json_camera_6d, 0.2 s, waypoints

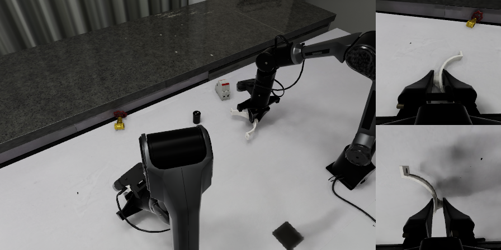R 235 -22 961, -2 73 69, 94 -22 27, 17. L -164 195 780, -60 7 80, 66 -52 54, 19. Camera 711, 0 -71 -71
{"right": {"position": [0.235, -0.022, 0.961], "rotation": [-0.347, -0.649, 0.677, 0.938, -0.223, 0.266], "gripper": 0.017}, "left": {"position": [-0.164, 0.195, 0.780], "rotation": [-0.453, -0.850, -0.268, 0.662, -0.522, 0.537], "gripper": 0.019}}

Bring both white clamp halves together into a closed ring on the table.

{"right": {"position": [0.227, -0.019, 0.953], "rotation": [-0.345, -0.650, 0.677, 0.938, -0.225, 0.263], "gripper": 0.000}, "left": {"position": [-0.151, 0.174, 0.776], "rotation": [-0.448, -0.857, -0.254, 0.688, -0.512, 0.515], "gripper": 0.000}}
